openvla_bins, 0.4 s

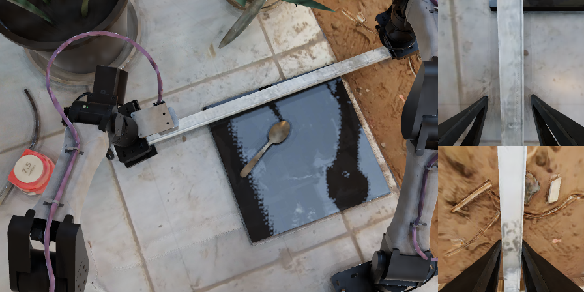R 376 -210 1177, 16 23 96, 37 89 -27, 29. L -149 -16 1122, 31 12 94, 37 90 -23, 65. Camera 1103, 0 -24 -97

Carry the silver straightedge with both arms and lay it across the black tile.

128 128 128 128 128 128 0 128 128 128 128 129 128 0
